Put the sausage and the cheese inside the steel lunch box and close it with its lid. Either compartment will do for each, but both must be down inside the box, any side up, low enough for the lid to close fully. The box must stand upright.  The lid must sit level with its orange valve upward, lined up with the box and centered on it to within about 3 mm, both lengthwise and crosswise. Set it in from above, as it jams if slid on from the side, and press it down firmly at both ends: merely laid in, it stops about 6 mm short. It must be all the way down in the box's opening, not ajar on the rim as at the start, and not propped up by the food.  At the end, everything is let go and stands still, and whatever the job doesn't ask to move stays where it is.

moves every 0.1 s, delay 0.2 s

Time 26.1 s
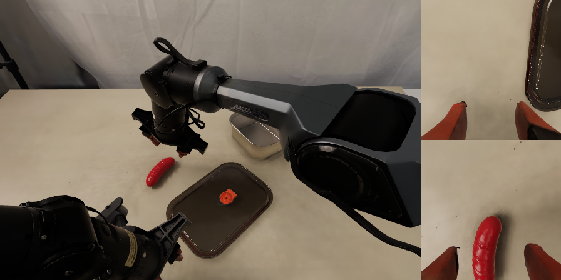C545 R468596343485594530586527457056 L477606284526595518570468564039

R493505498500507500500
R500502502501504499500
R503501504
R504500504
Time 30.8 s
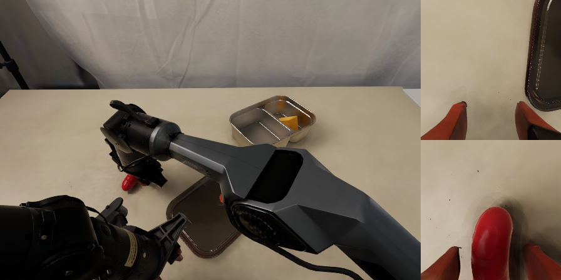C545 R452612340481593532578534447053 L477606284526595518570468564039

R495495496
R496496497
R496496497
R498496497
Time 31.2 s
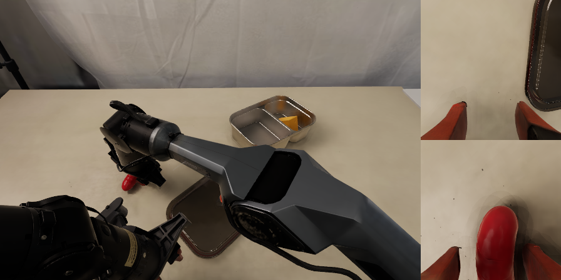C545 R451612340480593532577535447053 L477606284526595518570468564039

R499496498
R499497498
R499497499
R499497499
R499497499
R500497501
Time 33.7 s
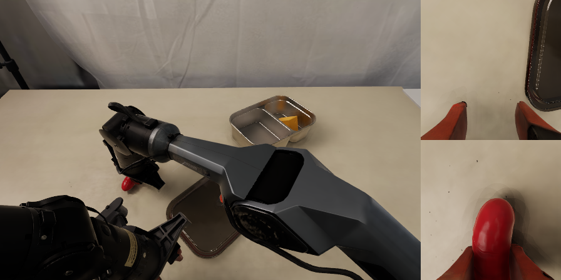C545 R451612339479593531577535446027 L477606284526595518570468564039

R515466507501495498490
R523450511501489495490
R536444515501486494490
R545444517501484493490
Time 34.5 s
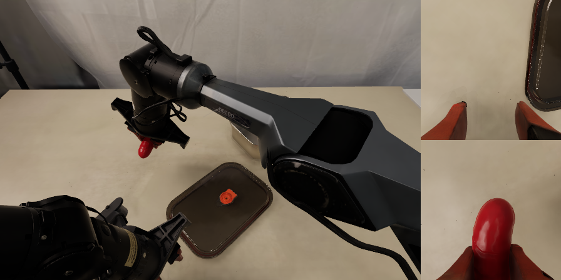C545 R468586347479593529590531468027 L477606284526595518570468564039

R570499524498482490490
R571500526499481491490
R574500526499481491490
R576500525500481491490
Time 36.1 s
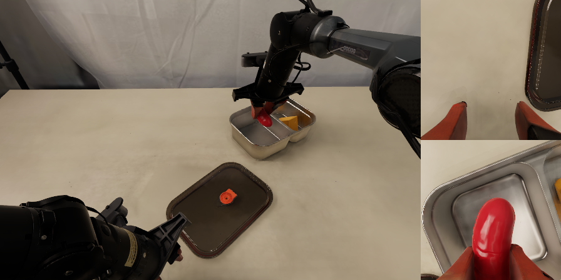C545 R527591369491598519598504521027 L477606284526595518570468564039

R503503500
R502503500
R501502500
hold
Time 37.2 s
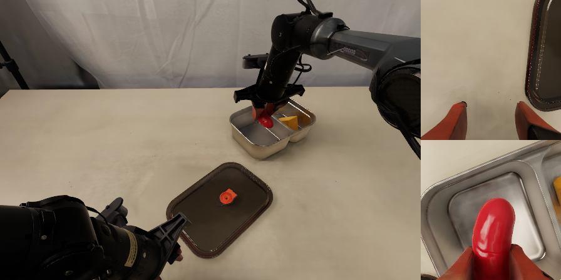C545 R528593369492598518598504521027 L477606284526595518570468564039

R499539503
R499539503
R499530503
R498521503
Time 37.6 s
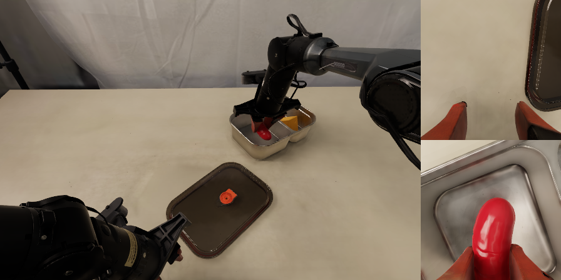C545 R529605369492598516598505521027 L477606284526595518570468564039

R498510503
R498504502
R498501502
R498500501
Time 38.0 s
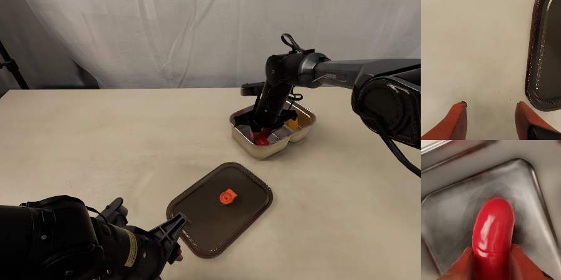C545 R529611369492598516598505521027 L477606284526595518570468564039

R498500501
R498500501
R498499501
R498499501
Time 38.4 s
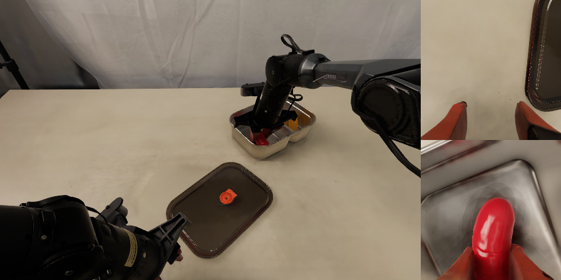C545 R529611369492598517598505521027 L477606284526595518570468564039

hold
hold
hold
R499499500501500500514
R499499500501500500509
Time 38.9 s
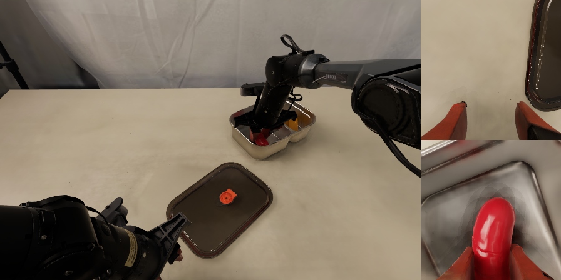C545 R529611369492598517598505521027 L477606284526595518570468564039

hold
hold
hold
hold
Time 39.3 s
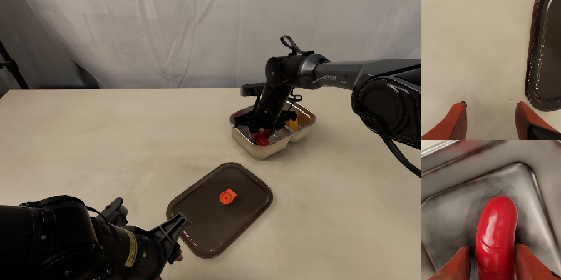C545 R529611369492598517598505521036 L477606284526595518570468564039

R500493500
R500486500
R500473500
R500462499499499501500
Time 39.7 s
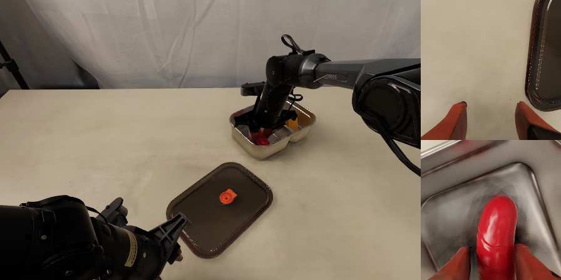C545 R529610370491598518598505521036 L477606284526595518570468564039

R499456496501496503500
R498456492503493506500
R498465485503492507510 L500497500
R499474478503492507510 L500493501
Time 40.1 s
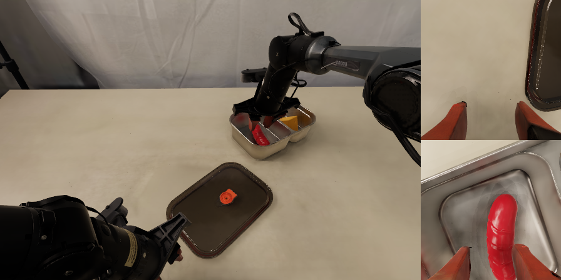C545 R527597369488597520597507525036 L477606284526595518570468564039

R496486466504490508506 L501490504500499501500
R493493458506489510500 L502487507
R491497451507488512500 L504488513502499501500
R489498448508487513500 L504490518502499502500
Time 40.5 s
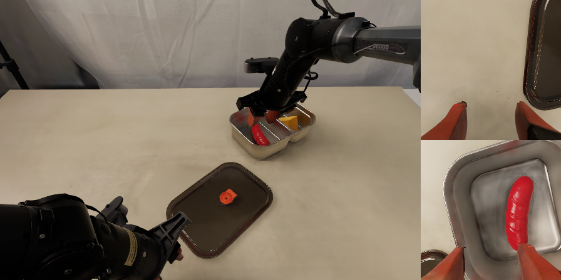C545 R526590357476595521592515536045 L477604285526595518570469564039

R490502454508488512500 L505495524503499502500
R490506460508489510500 L505500527503499503500
R493514473507491508500 L505506526503500503500
R495520483506492507500 L506510525503500503500
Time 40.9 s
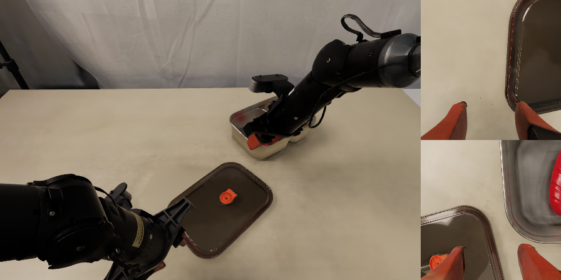C545 R522590340460589523583524549045 L478603291524595521570468565039

R496530492506491508500 L508513522503500502500
R498537499506491509500 L509514519
R501541502505492507500 L509514515
R501540502504494506500 L508513512
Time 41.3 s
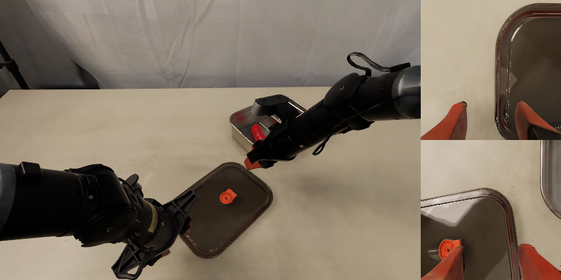C545 R520598334449583524575529560045 L479608297520596522572471563039

R501530502502497503500 L507509509
R501523501 L506506507
R501513501 L505502506
R501508500 L504500505
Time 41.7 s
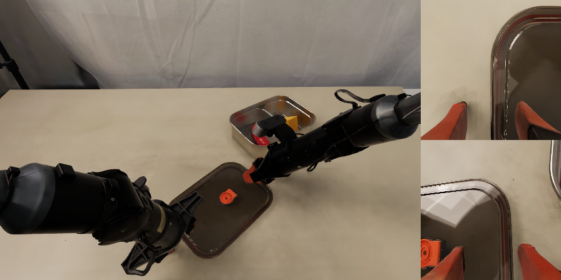C545 R520609335445579525571529565045 L480612299520595523572470563039

R501506499 L503499504
R501505499 L503498504
R501505499 L503498504
R501505499 L503499504
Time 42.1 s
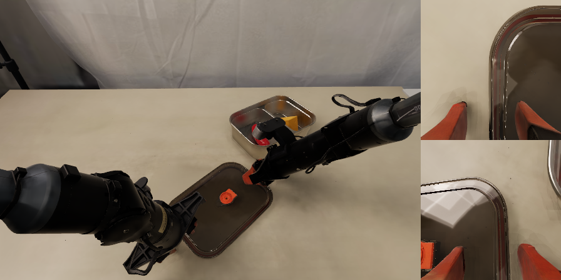C545 R520609335445579525571529565045 L481613299520595523572470563039

R501504499 L503499504
R501502500 L502499503
L501499501
hold
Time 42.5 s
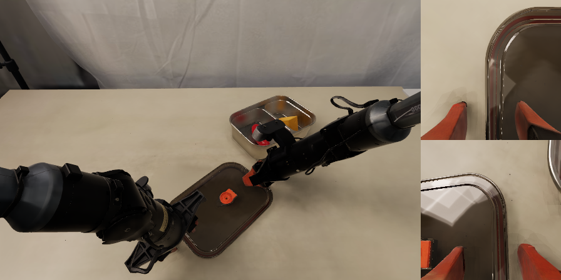C545 R521611335445580525571529564045 L481612300520595523571469563039

hold
hold
hold
R495500496 L504500504
R492501493 L507500508
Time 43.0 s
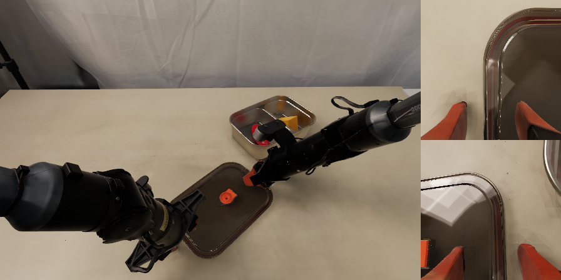C545 R521611335445580524571530564045 L481612300520595523571469564039

R487501488499498502500 L512497512502501498500
R483499484498496503500 L515494513503501496500
R483498484497495504500 L516491512504502494500
R480497481496493505500 L520488514506502492500
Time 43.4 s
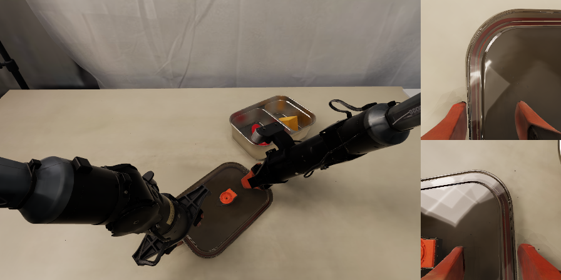C545 R519611334444579524571531563046 L484612303521595525571468563039

R477488476495491506500 L523475516507501490500
R474479471493490507500 L527463519509501488500
R476461471493490506500 L524444518509501489500
R478445471493490505500 L523427517509501489500
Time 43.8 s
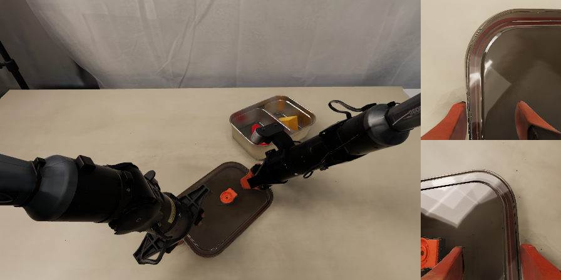C545 R519610333444579524571532563047 L484612303521595524571469563039

R482441477493491504500 L525421521509501489500
R486446480492491503500 L527423525509502489500
R494462491491493503500 L534437538509503488500
R501474500491494503500 L539449547510504488500
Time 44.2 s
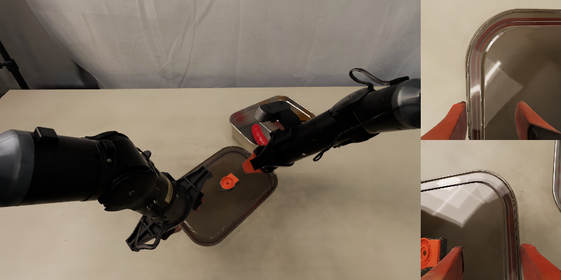C545 R520593335443579525571531563047 L484596305520595524571469563039

R509486512492495503500 L548460561511505488500
R513495521493495502500 L553469570511505488500
R515500527493496502500 L555474575511506488500
R515501529493496503500 L556474576511506488500
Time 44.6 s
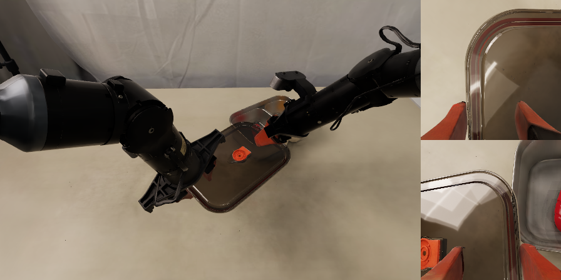C545 R529586347445579528574531560047 L492589319523594525573467560039

R513501528492496503500 L555474572511506488500
R510500527492495503500 L554473569511506488500
R505501523492495503500 L550473563510505489500
R502501521493494503500 L548474557509505489500
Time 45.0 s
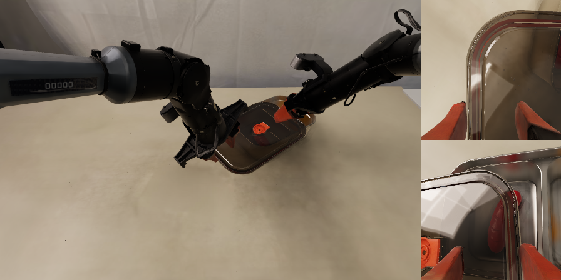C545 R543586366448579532578530555047 L504589340527593525575463555039

R496502515493494503500 L545475549509505489500
R492502511493493503500 L542476542508505489500
R489505507493494503500 L537480533507504490500
R487508504494494502500 L532484527506504491500
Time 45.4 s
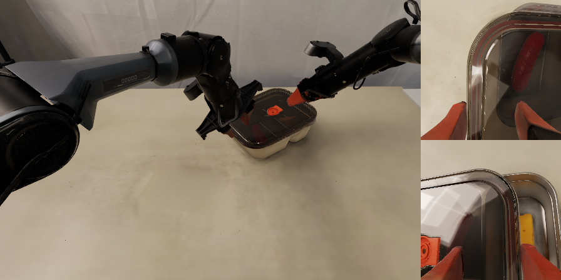C545 R554586380450579535581529551047 L513590357530592525577461551039

R486513501495494501500 L525491517505503493500
R486516500496495501500 L520497510504503494500
R482511496496495501500 L518493505504502494500
R481504493497495502500 L517488503504502494500
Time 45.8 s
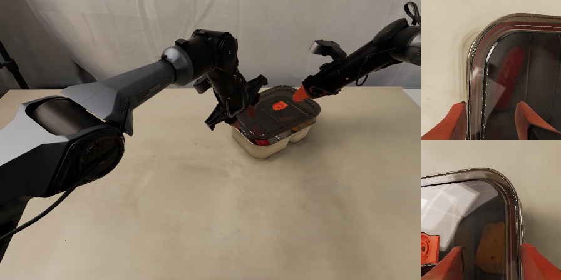C545 R558591385451580535582529550047 L516593363531592525578460549039

R480498493498495502500 L516483502505502494500
R480496493499494502500 L516481502505502493500
R479496493499494502500 L516481501505502493500
R479496493499495502500 L516481502505502494500
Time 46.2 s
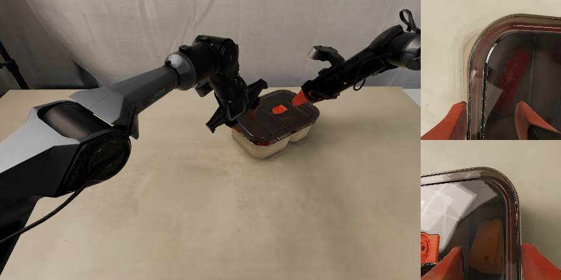C545 R558593385451580534582529549047 L516595363531592524578461549039

R480496494498495502500 L515482502505502494500
R480496493498495502500 L515482501505501494500
R480497493498495502500 L515484501505501494500
R480497493498495502500 L515484501504501494500
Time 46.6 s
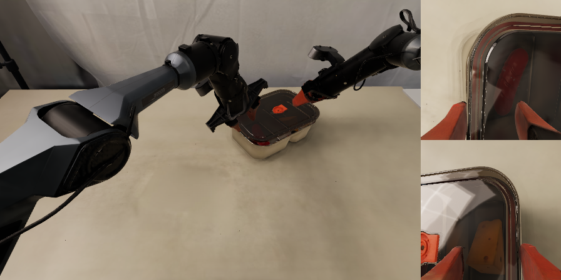C545 R558592385451580534582529550047 L516594364531592524578461549039

R480497493498495502500 L515484501504501494500
R479500495498495502500 L516484499505501494500
R478503497498495502500 L518484496505501494500
R479504496498495502500 L518486496504501494500
R479504495498495502500 L518486497504502494500
R479503495498496502500 L517487498504501494500
R479504495498496502500 L516489499505501494500
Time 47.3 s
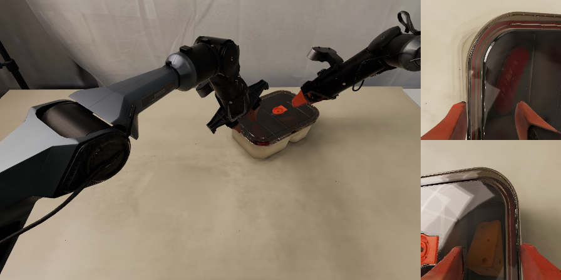C545 R558594385451580534582529550047 L517595363531592524578461549039

R480508494498495502500 L515494498504501495500
R480512493498495501500 L514498497503502496500
R484518493497496500500 L509509493499502499500
R488522493496497499500 L504519490497502501500
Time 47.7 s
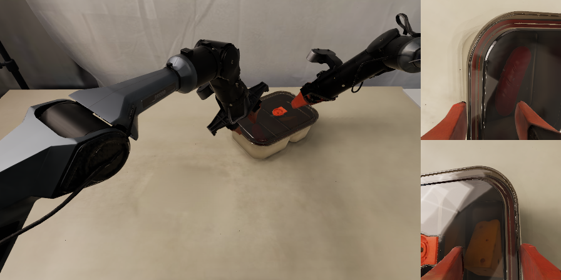C545 R558595385451581533581529551047 L517597362531592524578461549039

R492526492495497498500 L499529487494502504500
R495531492495498497500 L495538484492502507500
R499535491494498496500 L491541482490502508500
R499535491494498496500 L491540481490502508500
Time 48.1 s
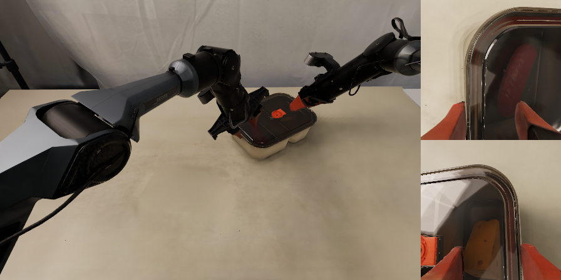C545 R557597385451581533581528551047 L518599362531592524578461549039

R500500500500500500500 L500500500500500500500
R500500500
R500504499 L499505498
R500504499 L499505498
R500504499 L499505498
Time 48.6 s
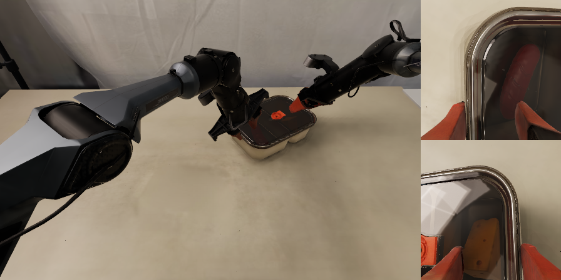C545 R557598385451581532581529551047 L518600362531592523578461549039

R500504499 L499505498
R500504499 L499504498
R500503499 L499504498
R502501503501501498526 L495501498500501500534
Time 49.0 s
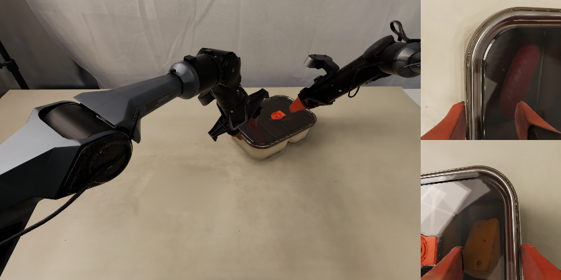C545 R557598385451581533581529551047 L518600362531592523578461549039

R504499506503502498526 L492497498500501499534
R510490510504502498514 L488488495500501500519
R516480513504502498500 L486478493
R519465514504502498500 L484463492
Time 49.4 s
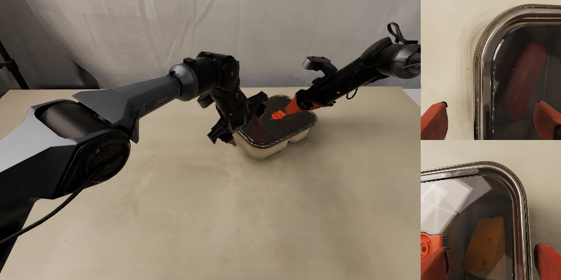C545 R556599384451581532581529551072 L516601361531592522579462548072

R521453514503502498500 L483452493
R522450512505503499500 L484450492
R520452510506503499500 L485453491
R518462508507503499500 L487463492
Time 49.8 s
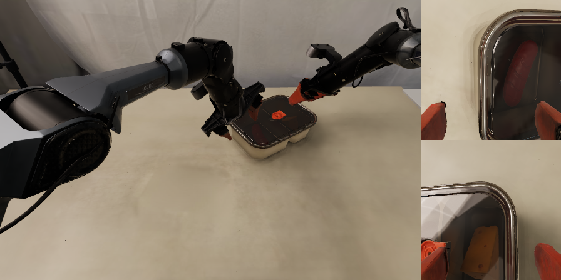C545 R559589388451581533581527553072 L513590359532592524578460548072

R516466508508503499500 L489469494
R513473507507503499500 L492478496
R512478507506503499500 L493484497
R510481506506502499500 L494487498
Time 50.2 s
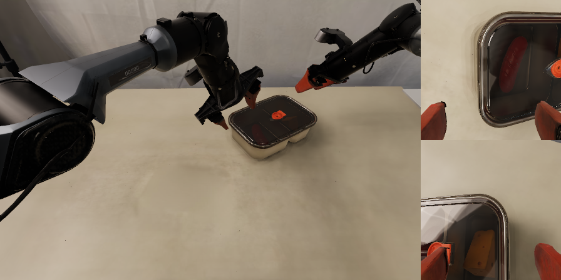C545 R561583389451580536581525553072 L511583358531592523579461548072

R510482506506502499500 L495488498
R510482506505502499500 L495488498
R510483505504503500500 L495488498
R508486505504502500500 L496490499
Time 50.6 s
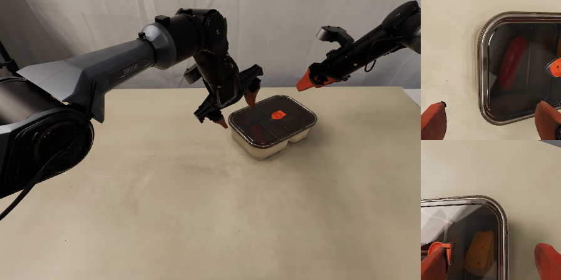C545 R562582389452579537581524554072 L511582357531592522579462548072

R505490504503502500500 L497493500
R501494502 L498497500
R500498501
hold
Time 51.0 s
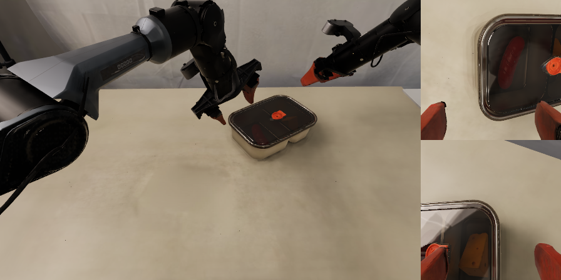C545 R564579390452578540582523553072 L510580357531592523579461548072

hold
hold
hold
hold
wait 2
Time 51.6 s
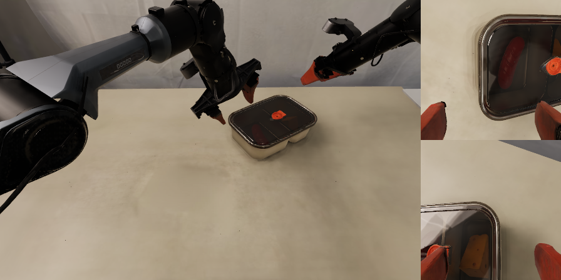C545 R564578390452578541582522553072 L510579357531592523579461548072

hold
hold
hold
hold
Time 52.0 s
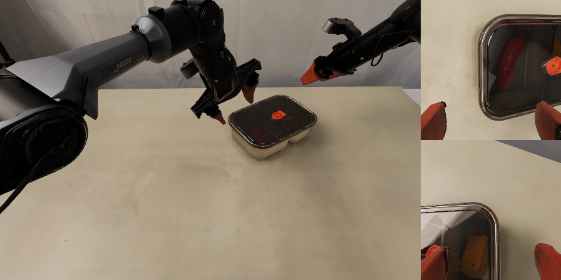C545 R564578390453578541582522553072 L510579357531592523579461548072

hold
hold
hold
hold
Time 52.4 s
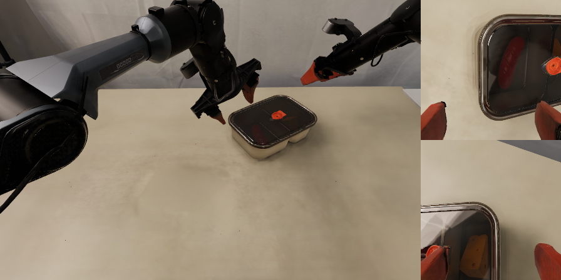C545 R564578390452578541582522553072 L510579357531592523579461548072

done
